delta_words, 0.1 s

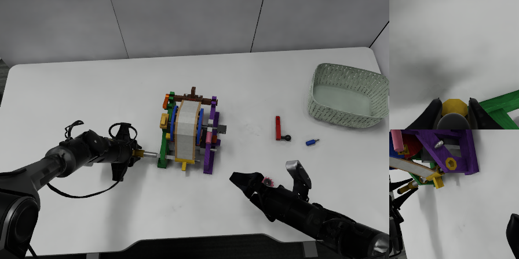R 105 730 198, -64 56 53, 52 82 -25, 99. L -174 810 319, 30 90 31, 14 -36 92, 20. Camera 861, -2 90 43, 100 2 0

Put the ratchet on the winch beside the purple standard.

R right 0 open 1 L right 7 down 1 near 1 tipaway 0 close 20
